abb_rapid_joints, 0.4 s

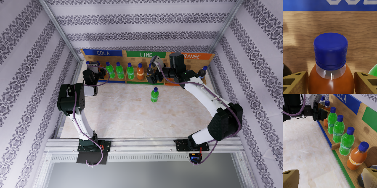R joints 23 88 76 -18 -35 -21, 372 -41 272, 41 81 -42, 90 -44 2, 75. L joints 7 114 54 51 10 1, 539 327 128, 98 -7 -17, -7 -100 0, 54. Camera -104 1 848, 49 1 -87, 0 -100 -1
T_ROB_R: MoveAbsJ [22.8,88.4,75.9,-18.3,-35.4,-20.9], vmax, fine, tool0;
T_ROB_R: g_MoveTo 74.7;
T_ROB_L: MoveAbsJ [7.2,114.4,54.2,51.1,9.5,0.6], vmax, fine, tool0;
T_ROB_L: g_MoveTo 53.6;

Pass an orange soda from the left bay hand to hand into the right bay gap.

T_ROB_R: MoveAbsJ [22.5,97.4,85.2,-26.3,-46.1,-29.4], vmax, fine, tool0;
T_ROB_R: g_MoveTo 75.6;
T_ROB_L: MoveAbsJ [7.4,111.9,54.7,51.9,9.7,0.6], vmax, fine, tool0;
T_ROB_L: g_MoveTo 12.2;
